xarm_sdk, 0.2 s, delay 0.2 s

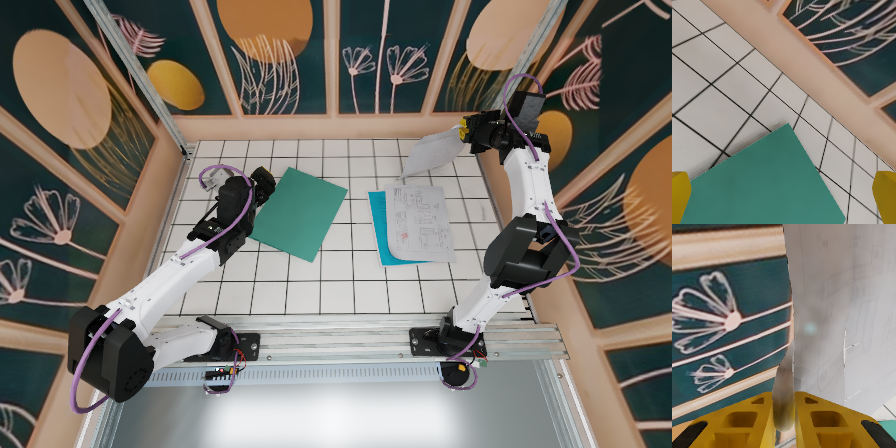R 517 -366 292, 83 25 -49, -49 -7 -87, 8. L 369 221 233, 91 11 -39, 33 -76 56, 93. Camera -106 -2 845, 50 -1 -87, -2 -100 0
right.set_servo_cartesian([516.6, -365.6, 292.3, -119.5, 3.8, -75.5])
right.set_gripper_position(75)
left.set_servo_cartesian([369.3, 220.8, 233.0, 125.1, -46.9, 69.9])
left.set_gripper_position(850)

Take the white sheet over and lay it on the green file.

right.set_servo_cartesian([497.8, -307.0, 348.1, -109.9, -0.3, -79.2])
right.set_gripper_position(0)
left.set_servo_cartesian([371.4, 188.5, 260.5, 126.3, -34.3, 71.4])
